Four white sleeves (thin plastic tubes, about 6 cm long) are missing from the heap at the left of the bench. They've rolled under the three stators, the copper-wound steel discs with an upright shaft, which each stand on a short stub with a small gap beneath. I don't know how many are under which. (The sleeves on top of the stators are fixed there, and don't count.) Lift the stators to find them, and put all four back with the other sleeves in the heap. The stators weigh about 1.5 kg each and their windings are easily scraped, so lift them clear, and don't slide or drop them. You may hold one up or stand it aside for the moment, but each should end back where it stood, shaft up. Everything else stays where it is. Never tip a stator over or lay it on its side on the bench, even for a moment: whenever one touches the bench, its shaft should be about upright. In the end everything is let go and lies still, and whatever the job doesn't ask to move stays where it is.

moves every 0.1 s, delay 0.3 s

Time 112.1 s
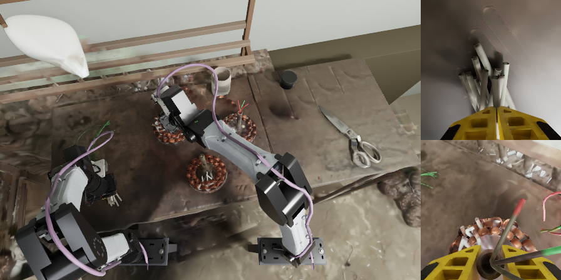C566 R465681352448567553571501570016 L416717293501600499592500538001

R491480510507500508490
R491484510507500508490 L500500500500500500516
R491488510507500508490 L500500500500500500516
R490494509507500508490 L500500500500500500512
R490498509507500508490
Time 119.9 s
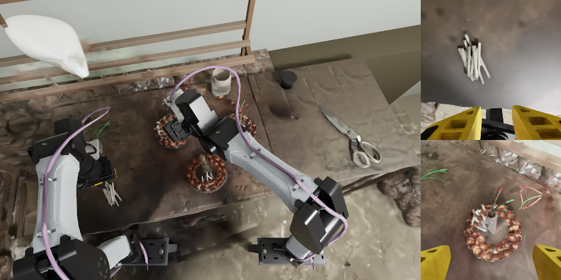C566 R477667340447566553571501570069 L423687298500600500592500539025

R503488498
R502487499
R502486499
R501487499
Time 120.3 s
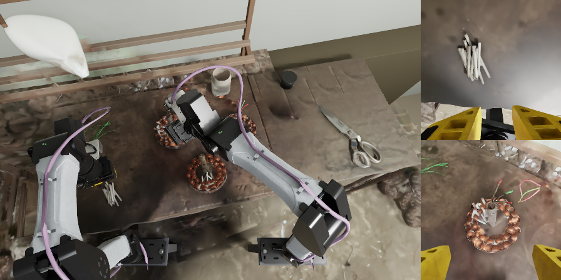C566 R479667338448568552571501570069 L423687298500600500592500539025

R501490499
R501495499
hold
R500503500
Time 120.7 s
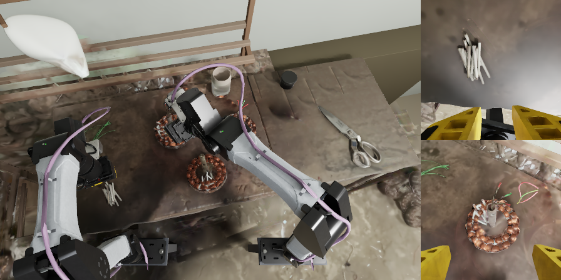C566 R479664338448567552571501570069 L423687298500600500592500539025

R500502500
R500502500
R500502500
R500502501
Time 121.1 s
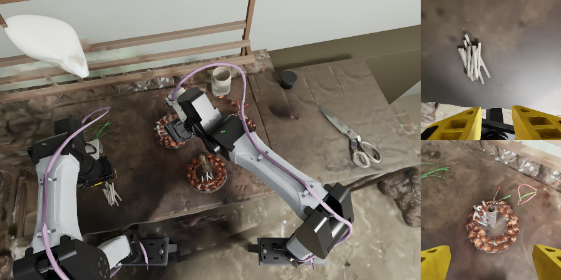C566 R479663338448567553571501570069 L423687298500600500592500539025

R500502500
R500502500
R500502500
hold
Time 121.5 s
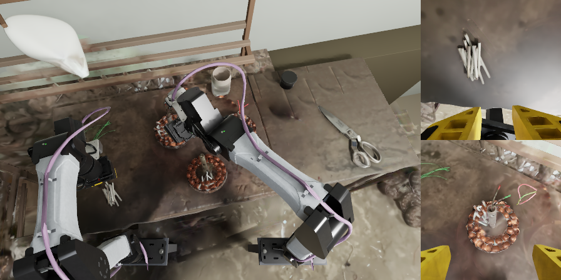C566 R479663338448567553572501570069 L423687298500600500592500539025

R500502500
R499502500
hold
hold
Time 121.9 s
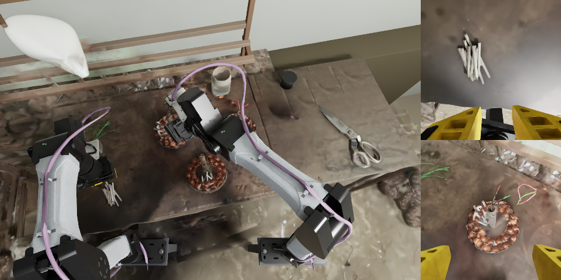C566 R479663338448567553572501570069 L423687298500600500592500539025

hold
hold
hold
hold
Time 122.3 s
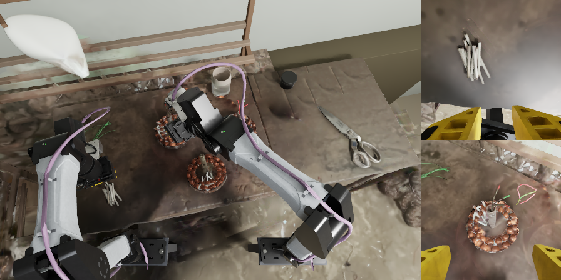C566 R479663338448567553572501570069 L423687298500600500592500539025

done
